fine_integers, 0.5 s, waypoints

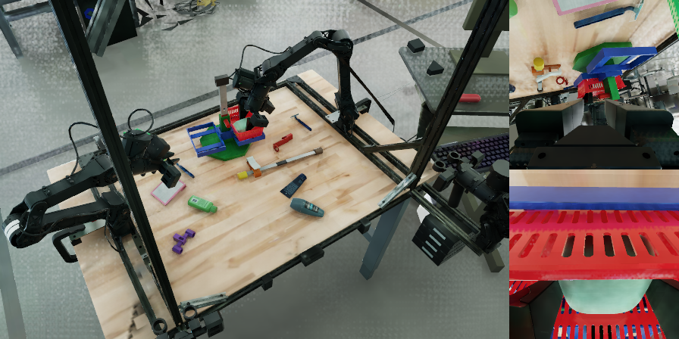R 171 -93 67, 7 40 -91, -99 17 -1, 57. L 67 230 153, 29 -82 -49, 95 20 22, 23. Camera -791 462 1036, 57 -36 -74, -53 -85 0
17088,-9251,6653,-18034,21274,3796,5692,6704,22959,15343,14542,15729,-5881,2322

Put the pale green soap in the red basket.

17106,-9241,6591,-18011,21292,3789,7205,5866,20067,15619,14523,15725,-5883,2290
